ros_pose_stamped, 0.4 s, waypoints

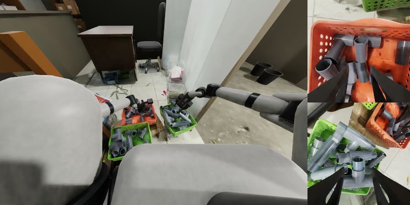R 485 -127 210, -1 42 -91, 67 68 31, 50. L 554 133 86, 24 -34 -91, -95 -30 -14, 39. Base. Camera 64 60 700, 69 -1 -72, 0 -100 1
right_pose: {position: {x: 0.4849, y: -0.1272, z: 0.2099}, orientation: {x: -0.348, y: -0.913, z: -0.200, w: 0.079}}
right_gripper: {position: 0.0505}
left_pose: {position: {x: 0.5536, y: 0.1330, z: 0.0861}, orientation: {x: 0.779, y: -0.590, z: 0.201, w: 0.065}}
left_gripper: {position: 0.0394}
base: {forward: 0.0000, left: 0.0000, turn_left: 0.000}

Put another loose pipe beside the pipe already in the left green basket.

right_pose: {position: {x: 0.4850, y: -0.1273, z: 0.2097}, orientation: {x: -0.347, y: -0.913, z: -0.200, w: 0.079}}
right_gripper: {position: 0.0517}
left_pose: {position: {x: 0.5485, y: 0.1298, z: 0.0551}, orientation: {x: 0.791, y: -0.567, z: 0.210, w: 0.091}}
left_gripper: {position: 0.0397}
